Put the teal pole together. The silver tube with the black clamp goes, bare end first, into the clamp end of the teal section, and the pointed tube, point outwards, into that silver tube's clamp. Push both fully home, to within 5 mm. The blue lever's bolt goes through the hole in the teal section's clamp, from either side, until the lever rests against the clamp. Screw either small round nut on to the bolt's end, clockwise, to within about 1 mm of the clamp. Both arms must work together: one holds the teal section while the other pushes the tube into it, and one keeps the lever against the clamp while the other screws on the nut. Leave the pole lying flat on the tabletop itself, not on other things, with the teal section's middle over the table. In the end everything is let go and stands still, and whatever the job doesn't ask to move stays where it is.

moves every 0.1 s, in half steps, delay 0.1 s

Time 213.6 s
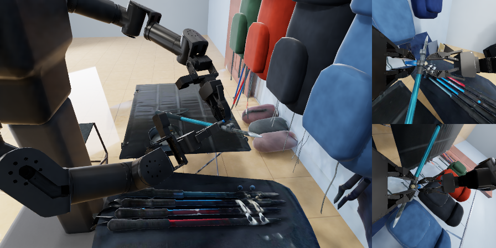C534 R526611410575499566548431445032e422574323 L536610418539564434458576550018e447540498

R498492504424500431500
R496492509424500431500
R495494506422500430500
R494496508423500433500
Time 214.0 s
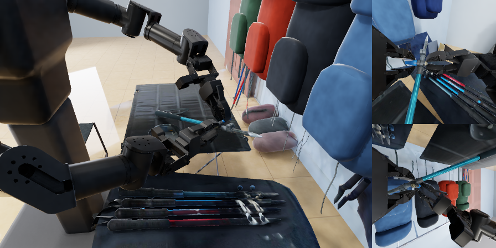C534 R527610409576498565493400505032e424571319 L536610418539564434458576550018e447540498

R495498506422500432500
R496500505422500432500
R497504501421502434500
R498506499421502434500
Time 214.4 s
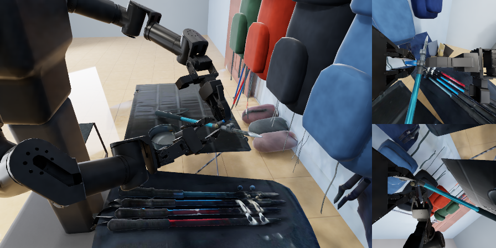C534 R527609410575498566448436557032e427570319 L536610418539564434458576550018e447540498

R500504500422502432500
R502506496422502432500e523484498
R501502498420502431500
R504502495420502431500
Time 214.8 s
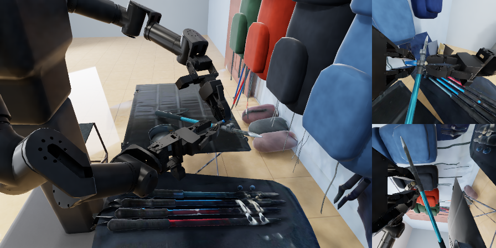C534 R526610410575498566435511575032e433566319 L536610418539564434458576550018e447540498

R504496502422500432500
R500494504422502432500
R497492505459500461500
R494492508493498492500e514486498
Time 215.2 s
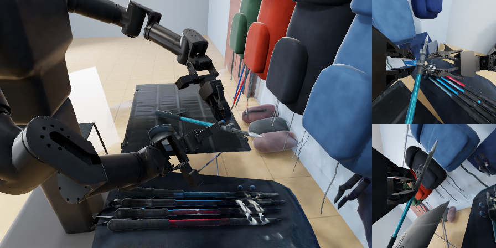C534 R527610410576499565457574551032e438560315 L536610418539564434458576550018e447540498

R496500503e509492500
R498498504
hold
hold
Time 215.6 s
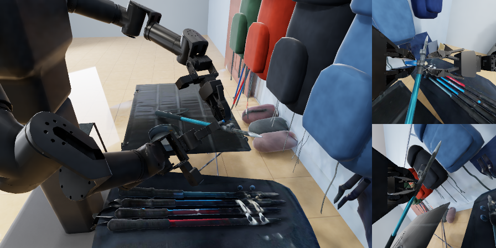C534 R526610410575499566458576550032e439559315 L536610418539564434458576550018e447540498

R501502503500500500487
R503502504500500500487
R503502504500500500470
R501500503500500500476e513492506
